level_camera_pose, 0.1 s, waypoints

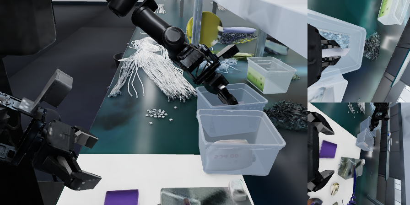R -100 338 386, 78 59 20, 23 2 -97, 107. L 269 415 783, 65 76 -9, 20 -28 -94, 27. Camera 507, 0 46 89, 100 0 0
R475585347578559520523502403107 L567604446565576491520472406027

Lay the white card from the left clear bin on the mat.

L567604445565576490519471406026
